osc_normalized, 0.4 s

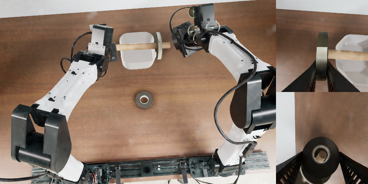R 502 -162 103, 49 27 -83, -75 -35 -56, 76. L 465 144 130, 64 6 -76, 8 -100 0, 17. Camera 60 30 791, 31 -1 -95, -7 -100 -1

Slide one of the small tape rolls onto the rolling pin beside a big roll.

[0.000, 0.000, 0.000, 0.000, 0.000, 0.000, 0.24, 0.011, -0.098, 0.000, -0.003, -0.006, 0.016, 1.00]
